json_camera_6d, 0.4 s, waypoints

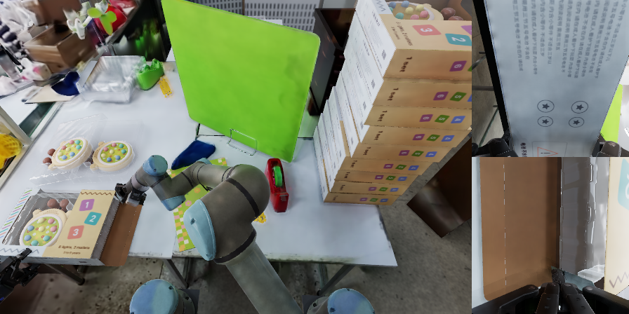R -461 174 1113, -63 47 62, -78 -43 -47, 1. L -717 350 967, 53 -67 52, -3 -63 -78, 77. Camera 997, -2 -63 -78
{"right": {"position": [-0.461, 0.174, 1.113], "rotation": [-0.046, 0.773, -0.632, -0.775, -0.427, -0.466], "gripper": 0.001}, "left": {"position": [-0.717, 0.350, 0.967], "rotation": [-0.848, -0.397, 0.350, -0.026, -0.629, -0.777], "gripper": 0.077}}

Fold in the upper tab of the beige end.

{"right": {"position": [-0.474, 0.175, 1.106], "rotation": [-0.045, 0.775, -0.630, -0.774, -0.426, -0.469], "gripper": 0.000}, "left": {"position": [-0.717, 0.350, 0.967], "rotation": [-0.849, -0.396, 0.350, -0.027, -0.628, -0.778], "gripper": 0.037}}
